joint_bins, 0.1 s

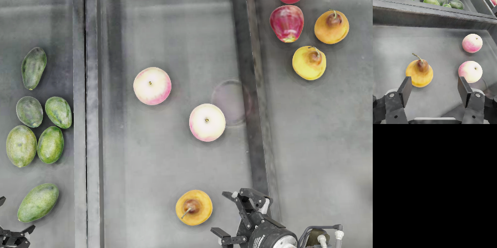R joints 3 -13 29 93 -13 -21 -4, 266 -2 155, 49 60 -63, 87 -28 42, 70. L joints -7 51 -29 -58 -51 -19 29, 264 399 111, 49 -42 -76, 65 76 0, 80. Camera 110 63 1274, 28 0 -96, 1 -100 0

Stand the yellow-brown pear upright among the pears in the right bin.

125 133 133 126 136 125 127 205 128 128 129 128 128 128 128 234
